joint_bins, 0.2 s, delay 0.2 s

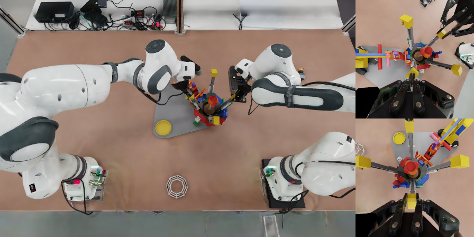R joints 50 -18 -17 -152 6 141 -59, 342 -262 216, -1 18 -98, 100 -1 -1, 26. L joints -72 12 16 -117 -28 142 14, 339 -30 243, -2 -37 -93, -75 -61 26, 0. Camera -83 20 1058, 34 0 -94, 0 -100 0

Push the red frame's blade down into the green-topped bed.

129 132 128 128 130 132 127 0 128 132 127 129 126 130 130 0
